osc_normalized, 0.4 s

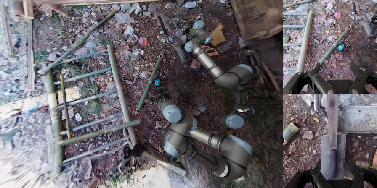R 835 -147 139, -1 0 -100, 14 -99 0, 78. L 374 343 434, 48 -2 -88, 1 -100 3, 87. Camera 255 494 1256, 19 -5 -98, -26 -96 0

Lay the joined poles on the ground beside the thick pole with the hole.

[0.000, -0.003, 0.007, 0.000, 0.000, 0.000, -0.79, 0.000, 0.000, 0.000, 0.000, 0.000, 0.000, -1.00]
